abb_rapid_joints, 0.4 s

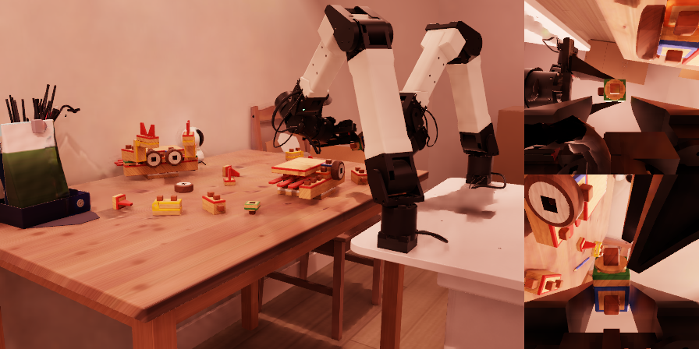R joints 71 113 60 -66 81 -164, 255 -100 137, 90 -39 -16, 23 13 96, 31. L joints -31 110 67 -13 68 43, 267 -45 146, -30 -90 -31, 95 -25 -20, 49. Camera -296 1139 334, 56 -80 -21, -82 -58 0
T_ROB_R: MoveAbsJ [71.1,112.8,60.0,-65.5,80.9,-164.0], vmax, fine, tool0;
T_ROB_R: g_MoveTo 30.8;
T_ROB_L: MoveAbsJ [-30.8,110.2,67.5,-13.4,67.8,43.2], vmax, fine, tool0;
T_ROB_L: g_MoveTo 49.1;

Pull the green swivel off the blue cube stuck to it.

T_ROB_R: g_MoveTo 18.9;
T_ROB_L: MoveAbsJ [-32.9,111.0,66.6,-7.1,65.6,38.3], vmax, fine, tool0;
T_ROB_L: g_MoveTo 49.7;
